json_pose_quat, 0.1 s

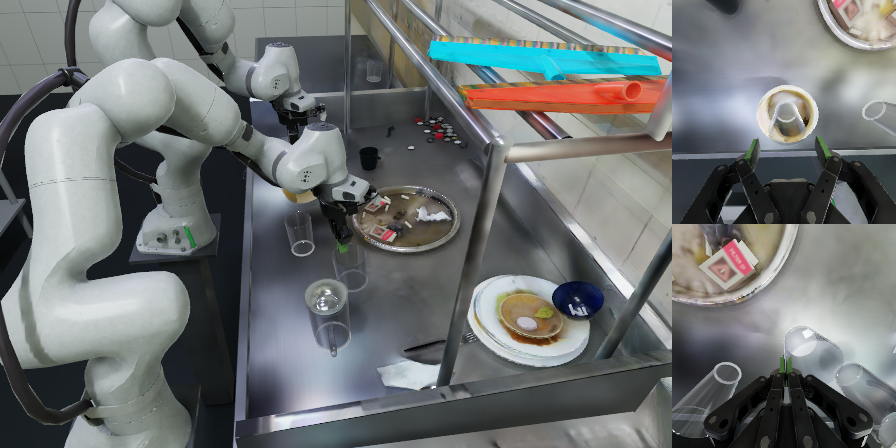R 426 121 79, 16 -7 -99, 24 -97 10, 4. L 331 527 146, 10 1 -99, 0 -100 -1, 87. Camera 284 -774 850, 11 79 -61, 99 -13 1
{"right": {"position": [0.426, 0.121, 0.079], "rotation": [0.044, 0.989, 0.122, 0.074], "gripper": 0.004}, "left": {"position": [0.331, 0.527, 0.146], "rotation": [0.003, -0.999, -0.001, -0.051], "gripper": 0.087}}

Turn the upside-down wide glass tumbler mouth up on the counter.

{"right": {"position": [0.429, 0.122, 0.076], "rotation": [0.039, 0.988, 0.127, 0.074], "gripper": 0.000}, "left": {"rotation": [0.003, -0.999, 0.000, -0.051], "gripper": 0.088}}
